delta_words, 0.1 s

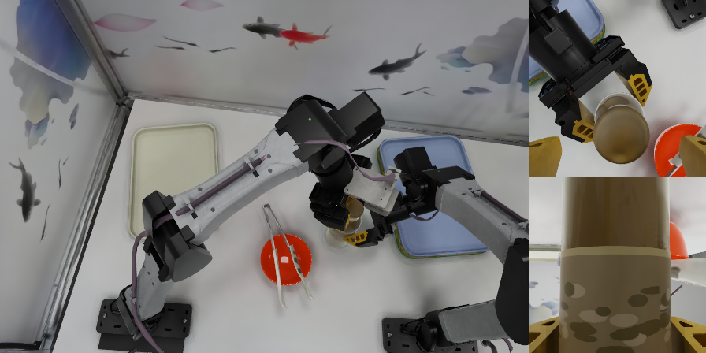R 185 761 225, -84 52 -16, 19 1 -98, 57. L 171 637 229, 46 86 -22, -46 3 -89, 72. Camera 874, 1 91 40, 100 -2 0

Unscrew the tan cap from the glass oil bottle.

R right 1 down 3 near 1 tipright 1 close 40 L right 6 down 13 near 2 tipnear 1 tipleft 2 close 1
